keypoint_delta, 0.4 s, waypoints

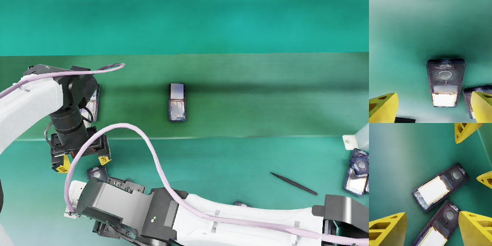R -159 657 147, -54 78 31, 24 -21 95, 50. L -230 705 250, 3 95 -30, 96 5 27, 68. Camera 763, 0 89 45, 100 0 0

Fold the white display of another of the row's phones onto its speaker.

R500500500499501496501499504 L502507505521494505516503490
